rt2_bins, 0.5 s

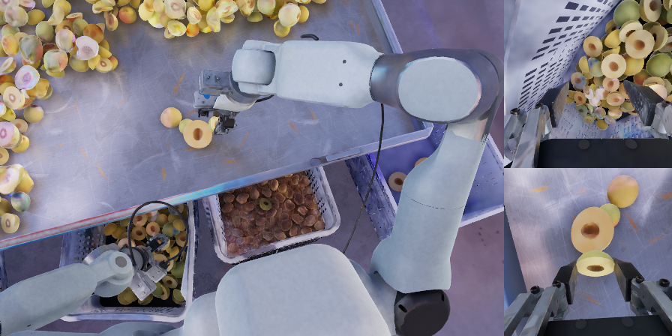R 479 19 479, 8 33 -94, 98 -21 1, 42. L 260 259 249, 26 -21 -94, -39 87 -30, 66. Camera 84 31 1438, 26 -7 -96, -26 -96 0

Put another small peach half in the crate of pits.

0 119 117 131 126 120 140 156 126 124 142 125 133 132 88
